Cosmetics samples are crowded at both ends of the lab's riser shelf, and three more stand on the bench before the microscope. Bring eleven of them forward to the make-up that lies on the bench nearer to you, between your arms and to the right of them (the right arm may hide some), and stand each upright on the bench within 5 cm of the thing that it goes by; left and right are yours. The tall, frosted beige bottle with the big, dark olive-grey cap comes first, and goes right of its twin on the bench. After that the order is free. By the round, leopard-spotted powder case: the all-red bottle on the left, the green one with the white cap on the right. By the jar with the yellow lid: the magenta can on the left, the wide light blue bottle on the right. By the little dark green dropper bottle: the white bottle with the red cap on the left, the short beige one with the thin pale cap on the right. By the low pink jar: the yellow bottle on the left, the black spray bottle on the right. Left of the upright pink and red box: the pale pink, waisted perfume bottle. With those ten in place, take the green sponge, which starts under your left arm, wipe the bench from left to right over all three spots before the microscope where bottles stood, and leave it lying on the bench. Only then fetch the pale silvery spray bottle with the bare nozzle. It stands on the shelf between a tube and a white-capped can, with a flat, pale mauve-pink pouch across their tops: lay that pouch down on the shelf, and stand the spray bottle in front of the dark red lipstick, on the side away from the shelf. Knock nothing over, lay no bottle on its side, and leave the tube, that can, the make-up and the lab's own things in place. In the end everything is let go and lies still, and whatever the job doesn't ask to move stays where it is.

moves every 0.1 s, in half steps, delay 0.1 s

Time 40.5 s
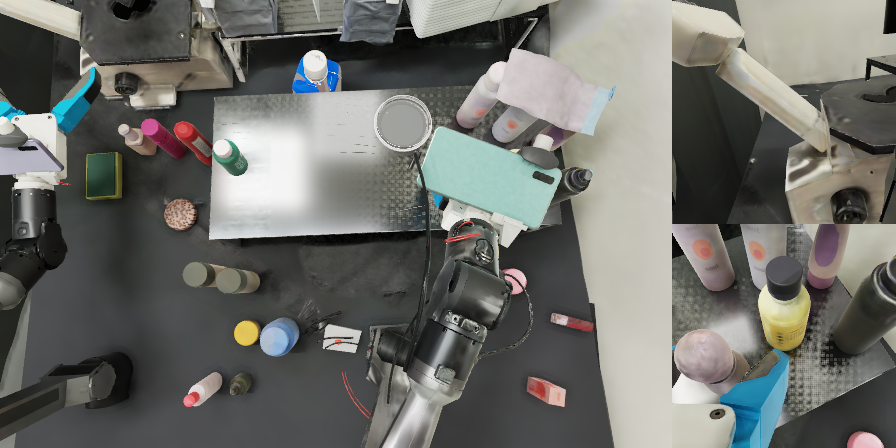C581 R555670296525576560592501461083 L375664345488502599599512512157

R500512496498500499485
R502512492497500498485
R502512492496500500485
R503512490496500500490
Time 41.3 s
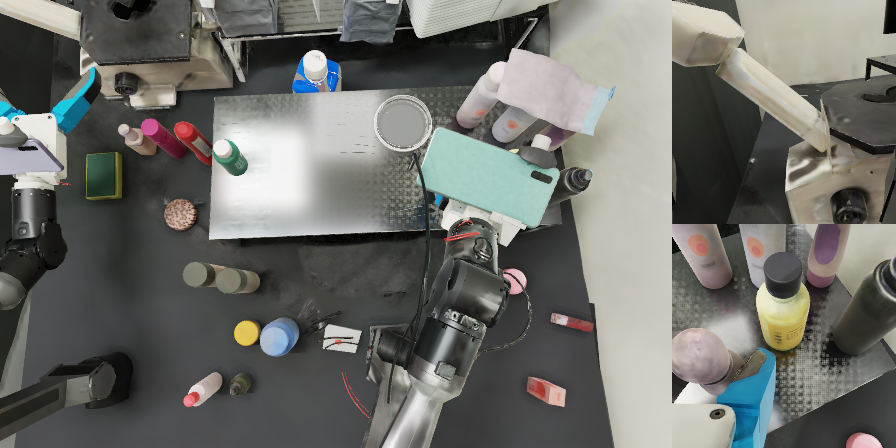C581 R555672296525577559592500461056 L375664345488502599599512512157

hold
R497498498500500500492
R497496498500500500492
R497490498500500500485
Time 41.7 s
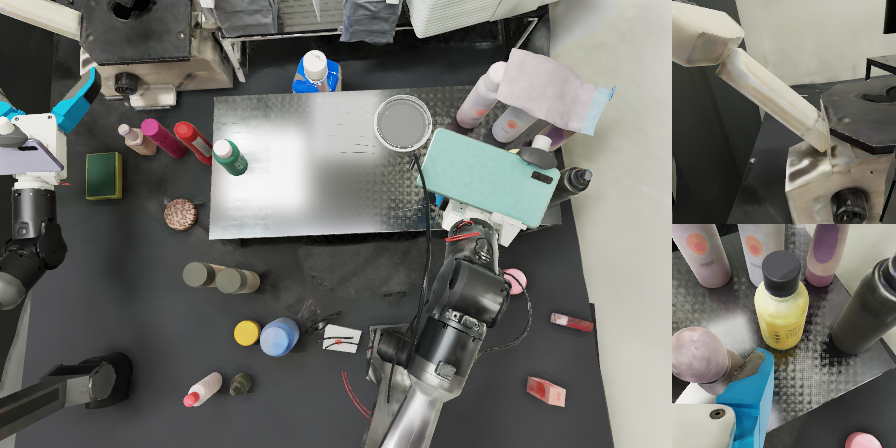C581 R555672295525577559592500461050 L375664345488502599599512512157

R497484498500500500485
R498470499500500500485
R499458502503500499485
R502460505504500497492
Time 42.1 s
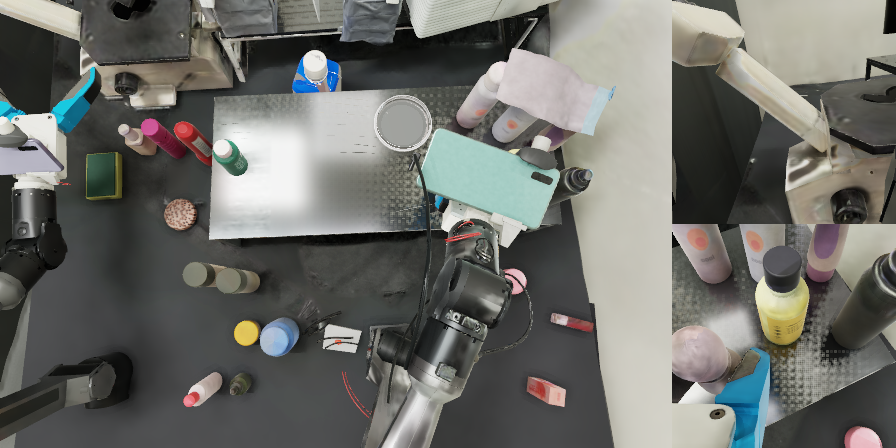C581 R554671294524578558592500461042 L375664345488502599599512512157

R502470508504500497492
R503480506503500499492
R503486506
R502486508
